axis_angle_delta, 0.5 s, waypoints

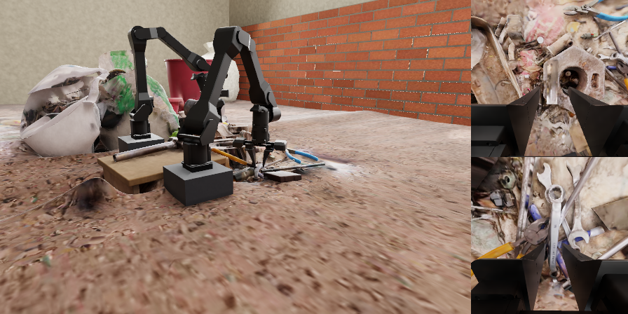R 308 -123 157, -3 -2 -100, 65 -76 -1, 26. L 328 190 281, 33 -12 -94, -28 -96 2, 46. Camera -360 -952 480, 54 80 -27, 83 -56 0

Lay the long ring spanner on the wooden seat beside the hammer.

right position: 0.0 -0.1 -0.9; rotation: 0.57 0.30 0.76 0.1; gripper: 2.7
left position: 0.0 0.0 0.0; rotation: -0.09 -1.00 0.00 0.1; gripper: 4.6
